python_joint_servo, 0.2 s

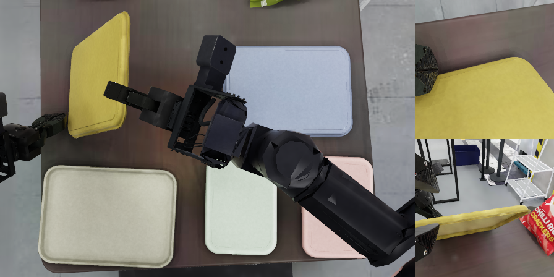R joints -31 -20 51 -97 -120 17 -47, 460 135 119, 36 67 -65, -17 -63 -75, 45. L joints -20 39 -36 -57 47 25 -23, 466 321 -145, 48 -39 -79, -29 -92 27, 0. Camera 300 -8 851, 10 -1 -99, -4 -100 1
right.servo_j([-0.544, -0.347, 0.892, -1.692, -2.102, 0.303, -0.813])
right.gripper.move(0.045)
left.servo_j([-0.341, 0.687, -0.623, -0.987, 0.821, 0.441, -0.397])
left.gripper.move(0.000)

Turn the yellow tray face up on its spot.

right.servo_j([-0.587, -0.234, 0.926, -1.649, -2.088, 0.269, -0.858])
right.gripper.move(0.044)
left.servo_j([-0.389, 0.657, -0.631, -0.864, 0.820, 0.406, -0.530])
left.gripper.move(0.003)
